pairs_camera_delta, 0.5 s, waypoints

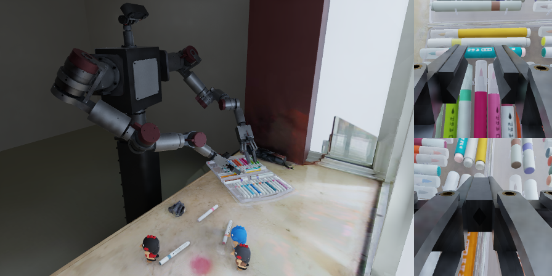R 156 173 1430, 69 48 53, 44 31 -84, 0. L 244 121 1516, 21 93 -31, -95 12 -30, 25. Camera 687, 0 -94 -34

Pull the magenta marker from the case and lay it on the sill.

R: position x=-2 y=+6 z=-1 rotation rx=-0.4 ry=+0.2 rz=+1.3 | L: position x=+2 y=-1 z=-1 rotation rx=+0.2 ry=+0.0 rz=-0.1 grip=-1
